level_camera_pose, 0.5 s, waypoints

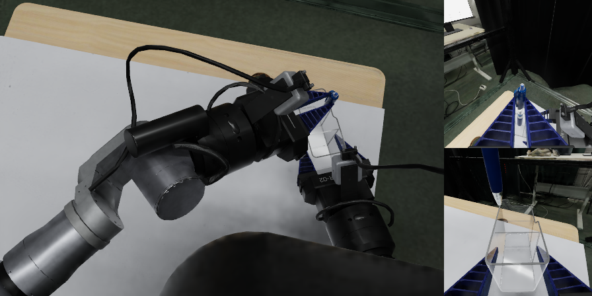R 177 899 307, -22 29 93, 97 0 23, 61. L 151 711 308, 85 28 45, 45 6 -89, 15. Camera 969, 0 95 31, 100 0 0
R544725327478529593597500523061 L538678327585528545545506411015

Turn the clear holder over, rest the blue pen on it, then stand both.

R544726326478530593597500523050 L541681329585528546546506411000
